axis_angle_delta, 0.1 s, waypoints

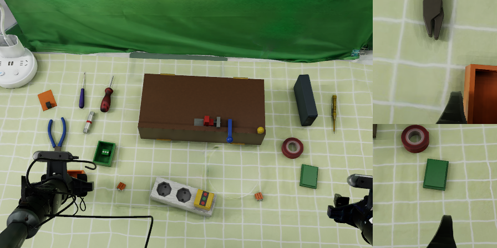R 247 -330 178, 58 0 -82, 0 -100 0, 58. L 287 323 39, 46 4 -89, 8 -100 0, 57. Camera 11 9 1027, 42 3 -91, 7 -100 0

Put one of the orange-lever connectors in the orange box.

right rotation: 0.98 -0.15 0.08 0.6; gripper: 6.0
left position: -0.7 -0.2 3.0; rotation: -0.56 0.75 -0.35 0.7; gripper: 5.7
